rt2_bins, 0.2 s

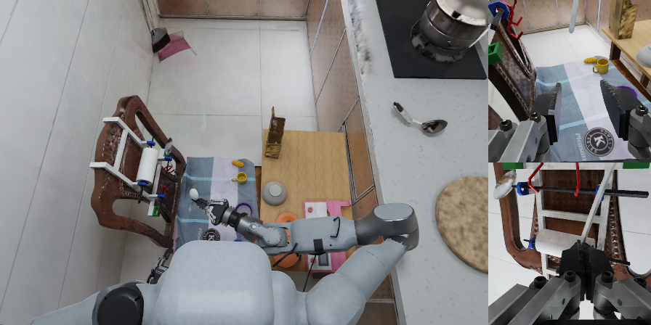R 332 147 410, 40 91 -9, -92 40 -6, 4. L 181 195 329, 91 -19 -37, -20 -98 0, 34. Camera 28 -34 1420, 41 2 -91, 5 -100 1

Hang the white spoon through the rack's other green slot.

0 120 143 136 119 103 132 255 128 128 128 128 128 128 168
